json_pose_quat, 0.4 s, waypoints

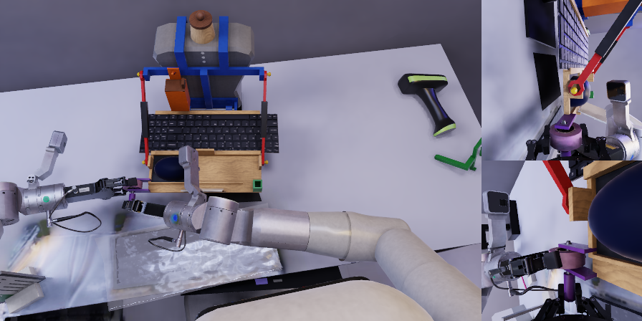R 376 232 103, 43 76 -49, -11 -49 -86, 14. L 426 228 106, 6 -95 -30, -7 -30 95, 40. Camera 124 29 848, 38 -9 -92, -22 -98 0
{"right": {"position": [0.376, 0.232, 0.103], "rotation": [0.479, -0.848, 0.160, -0.164], "gripper": 0.014}, "left": {"position": [0.426, 0.228, 0.106], "rotation": [0.592, 0.805, -0.012, 0.046], "gripper": 0.040}}

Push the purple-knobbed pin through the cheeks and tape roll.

{"right": {"position": [0.383, 0.228, 0.102], "rotation": [0.476, -0.848, 0.161, -0.166], "gripper": 0.000}, "left": {"gripper": 0.000}}
